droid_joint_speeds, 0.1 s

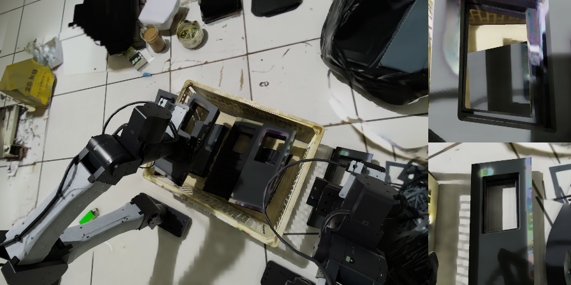R joints -1 63 47 -45 -1 -2, 271 -231 139, 48 0 -88, 1 -100 0, 97. L joints -18 64 58 -58 -6 -14, 251 170 179, 44 -3 -90, -4 -100 1, 84. Camera 198 -131 756, 11 36 -93, 39 -87 -29

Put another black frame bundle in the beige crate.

[0.00, 0.00, 0.00, 0.00, 0.00, 0.00, 0.00, -0.01, -0.02, -0.04, 0.02, 0.00, -0.03, 0.56]
